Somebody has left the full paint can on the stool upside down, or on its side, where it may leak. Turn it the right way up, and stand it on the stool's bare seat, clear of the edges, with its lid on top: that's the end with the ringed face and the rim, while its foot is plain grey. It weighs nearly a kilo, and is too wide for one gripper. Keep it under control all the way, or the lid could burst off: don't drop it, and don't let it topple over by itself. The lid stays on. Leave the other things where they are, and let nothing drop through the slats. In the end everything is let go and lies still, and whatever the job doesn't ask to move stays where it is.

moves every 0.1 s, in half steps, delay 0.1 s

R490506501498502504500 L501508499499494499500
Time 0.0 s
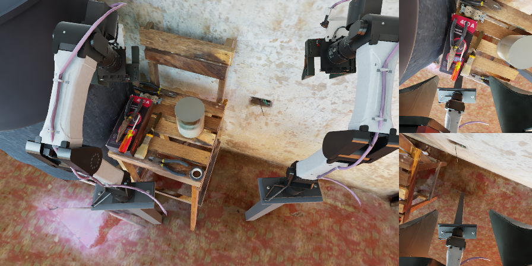C562 R593640376496587549600501506087 L441641368496588547600502505087

R482514500495504510500 L506516497496490496500
R455534500492510524500 L515538492492476488500
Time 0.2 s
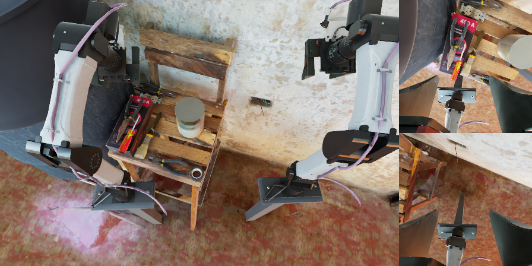C562 R593641376496587548600502505087 L441642368496589546600502506087

R430548503488514535500 L523552490491462484500
R401560500485520549500 L536564481486448478500
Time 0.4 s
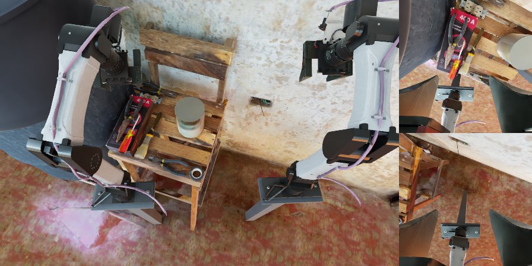C562 R591645376493589545600506503087 L442647367496591542599500510087

R385560498483524559500 L544562474483436475500
R376560493481528563500 L547558471483430475500
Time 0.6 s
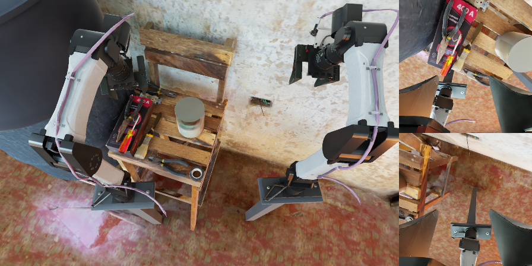C562 R584651377486590541599517498087 L446654365495594534598497522087

R373554493481530565500 L550556472480426475500
R373548490478530565500 L551552470479424476500
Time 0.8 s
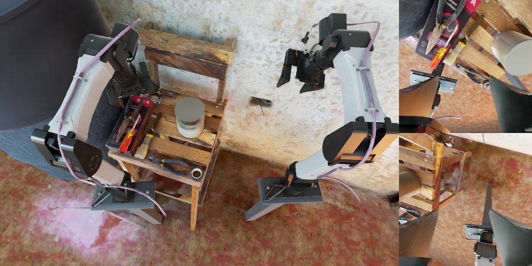C562 R576658378476590537595530490087 L449659362494596527593495537087

R375544489476530567500 L554550470476424476500
R376542487475528565500 L551552470472424477500
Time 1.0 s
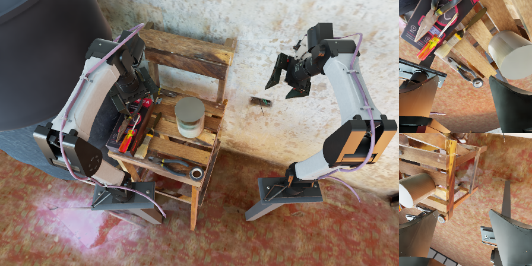C562 R567665378465587535589543482087 L453664359495598520584494553087

R379538485472528565500 L550554469467424478500
R382534482471526564500 L546552470466426480500
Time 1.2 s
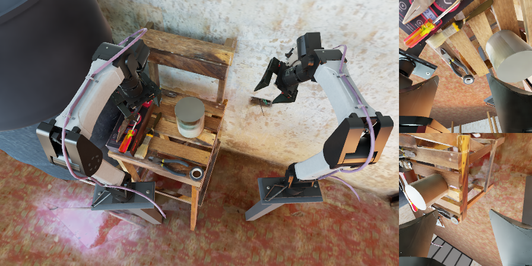C562 R558671379455583534580554474087 L456668357497599511573495568087

R386532481468524563500 L544548471464426481500
R392530478467522562500 L541546477463428480500
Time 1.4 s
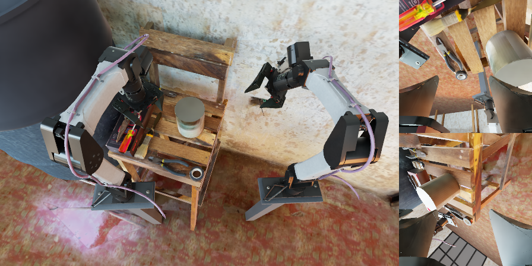C562 R550676379446577533570563466087 L459673354499600502560499580087

R395530479463522560500 L539546481461428481500
R401532476458520559500 L536544486460430479500
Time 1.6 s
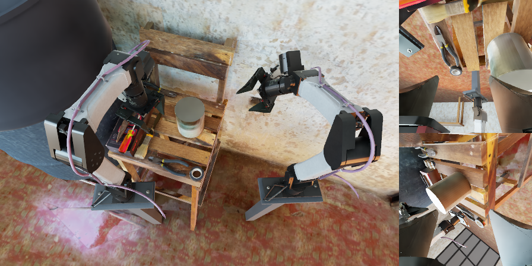C562 R542680379437570533558571461087 L462677351503600492546506589087

R404538476454518557500 L531542496462428478500
R411544475450516555500 L528540507460428477500
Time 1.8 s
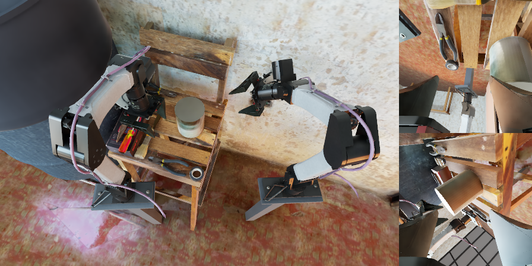C562 R534683380428561534545577455087 L464681350509598482531514594087

R414546473446514554500 L528538513459430475500
R427540472446512548500 L524534521462438475500
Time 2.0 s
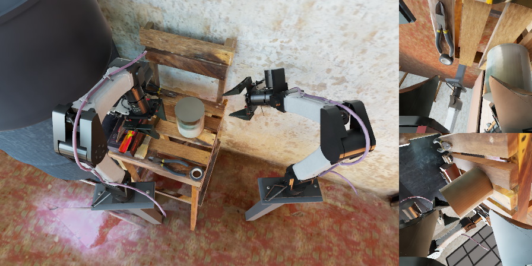C562 R527687380421552533532580449087 L465685350517595475515523596087

R435536469449510542500 L520530525466444474500
R455524476457508533500 L516518524473456479500
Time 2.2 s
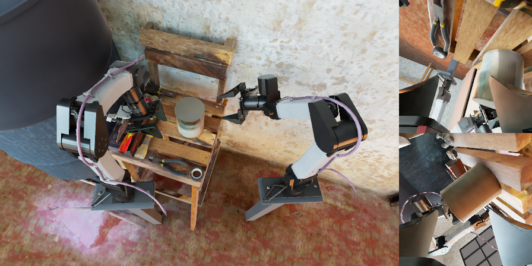C562 R521690379416544531520579442087 L467689352527591469502531595087

R469518480463506522500 L513510521480468483500
R482510486474502513500 L512502513489480488500
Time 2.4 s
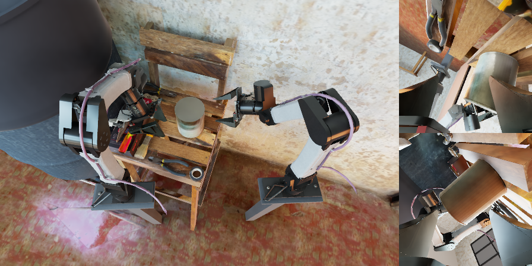C562 R517693377413540530512575435087 L467691353534588466494538592087

R489502488484500509500 L509498510495486491500
R493498490491498505500 L505498506497490494500
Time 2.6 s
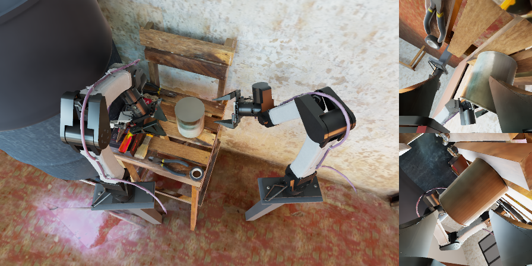C562 R516693377413539529509571431087 L468691354537586465492540591087

R492500488494496503500 L503498506496492496500
R492500488494496503500 L501498504497492497500
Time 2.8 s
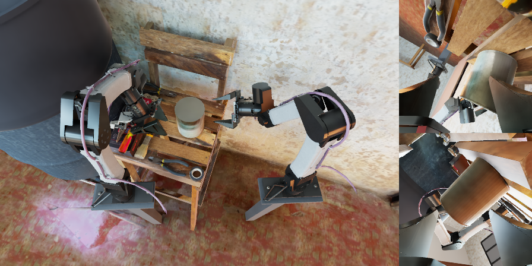C562 R516693377413539529508570429087 L469691354538586466491540591087

R494500487497496503500 L501498504497494497500
R496500490 L501500504
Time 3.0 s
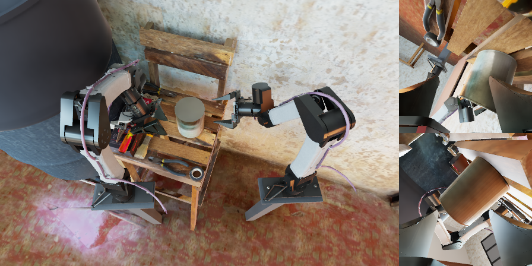C562 R516693377412539529508570429087 L469691354539585466490541591087

R497500494
hold
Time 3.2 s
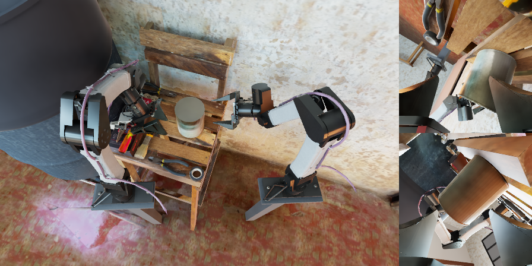C562 R516693376412539528508569428087 L469691355540585466489541590087

hold
hold
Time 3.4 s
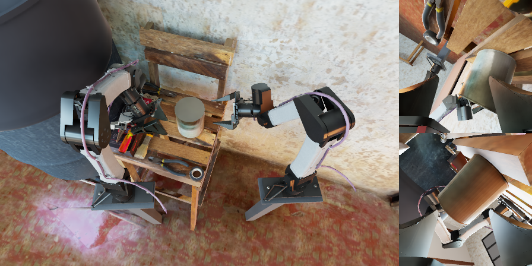C562 R515693376412539527508569428087 L469691355540585465489542590087

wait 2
R490504501 L510508526
R480508502 L520514546
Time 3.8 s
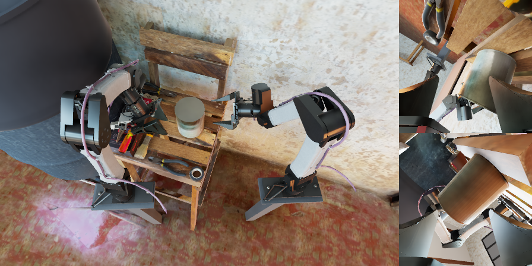C562 R515693376412538527508569429087 L469691355540585465489542590087

R480510502 L523512552
R480508507 L526502550
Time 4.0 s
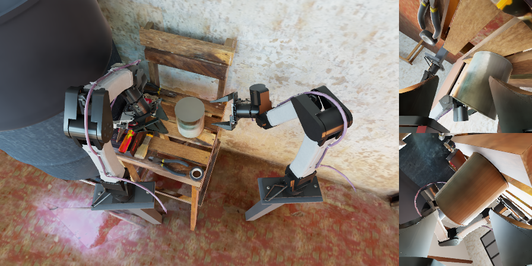C562 R513694375411538525509569429087 L469694358540584464488544589087

R481504515500504500500 L529498544507500499500
R479504516 L530498543507502499500
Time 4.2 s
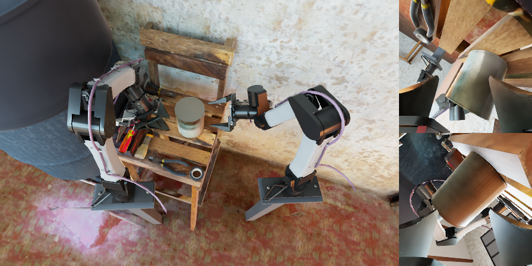C562 R512695374411538524510569428087 L471695361540584464487544589087

R482500519 L528498534
R485494522504506499500 L523496528
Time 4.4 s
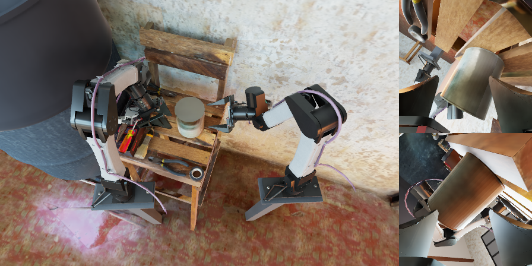C562 R511697373411539523510567427087 L472696364540584464487544589087

R483490523506506500500 L523496523
R483490523506506500500 L524494521506502497500
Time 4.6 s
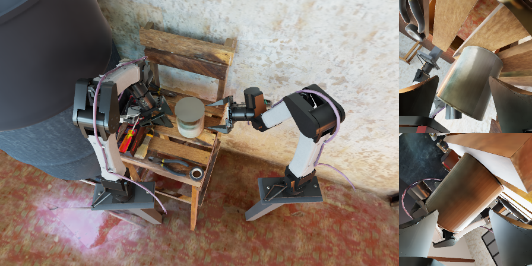C562 R510697373411539523510567427087 L473696365540584464487544589087

R480492523506506500500 L526494520
R480492523506506500500 L526494520
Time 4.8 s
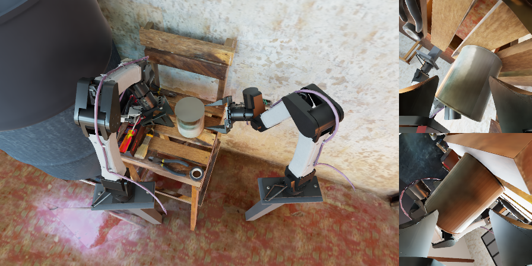C562 R508698373411539523510567427087 L474697366540584464487544589087

R480492523506506500500 L526494520
R486490523506506500500 L522494518
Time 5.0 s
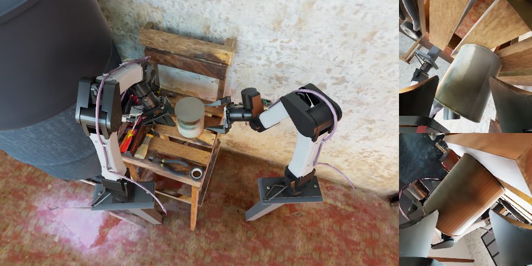C562 R507698373411539523510567427087 L475697366540584464487544589087

R490488522506506500500 L516492515
R492486521506504500500 L513490512
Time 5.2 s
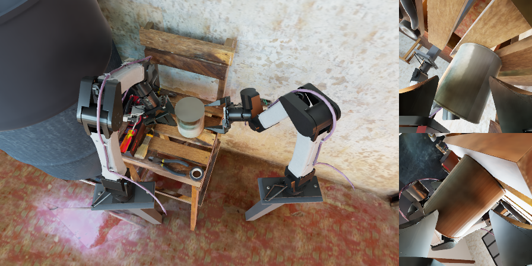C562 R507698373411539524510567426087 L476698367541584464487544589087

R490486519506504500500 L512490511507502499500
R490486519506504500500 L511488512507502499500
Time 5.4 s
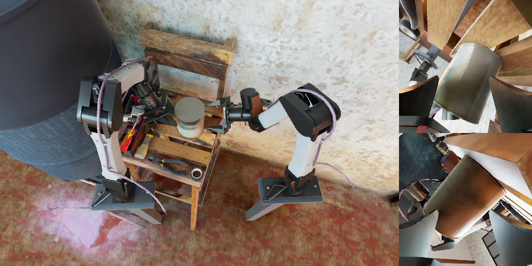C562 R507698373411539524510567426087 L476698367541584464487544589087

R492486518506504500500 L512488511506502500500
R495490515 L508490509
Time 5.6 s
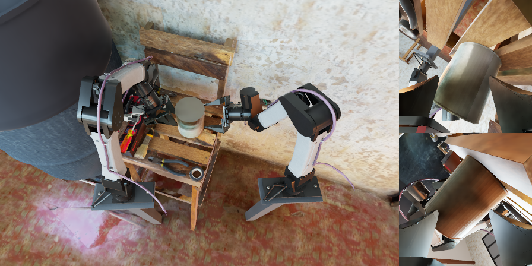C562 R506698374411539525509568427087 L477698368541584465487543589087

R497496508 L504494504
R500498506
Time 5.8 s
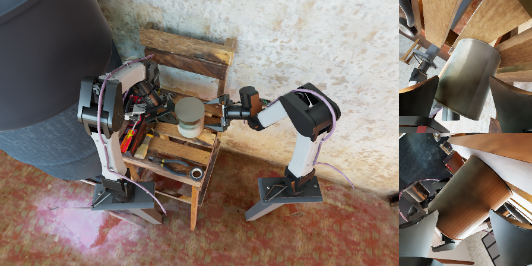C562 R506697375411538526509569428087 L478697369541585466488542590087

hold
hold
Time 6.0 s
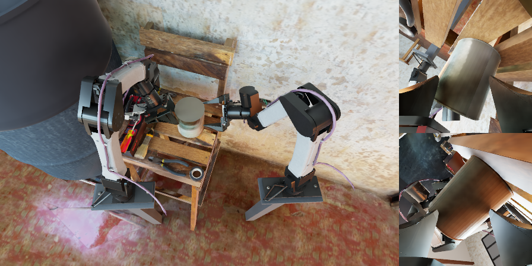C562 R506697375411539526509569428087 L478697369541585466488542590087

hold
hold
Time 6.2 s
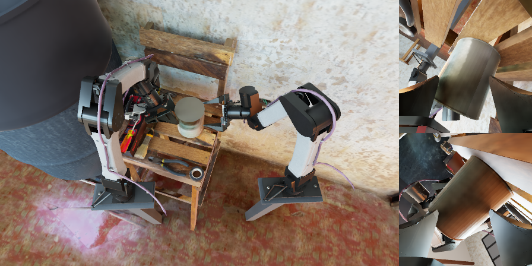C562 R506697375411539526509568428087 L478697369541585466488542590087

R496496498503498500500 L509494498500500497500
R492494497504496502500 L519490497499500493500
R476476479508484509500 L551462497499498474500
R458456459512472513500 L581434500498496453500
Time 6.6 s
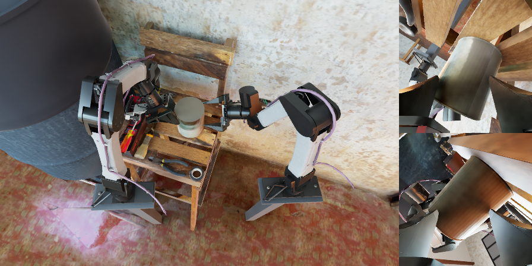C562 R505697375411539526509568428087 L479696368541585466488542590087

R452432449516466518500 L598400501499496439500
R444406440521460524500 L616364501500496425500
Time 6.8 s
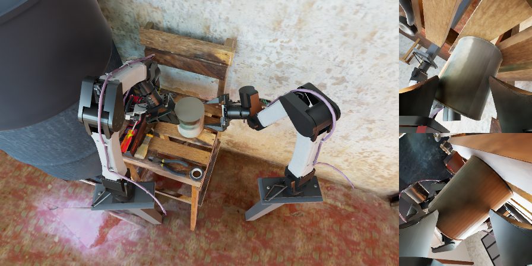C562 R505697375411539525509569428087 L479696368541585466488542590087

R445386439523460525500 L615344499503496422500
R450366438526462523500 L612328496506498422500
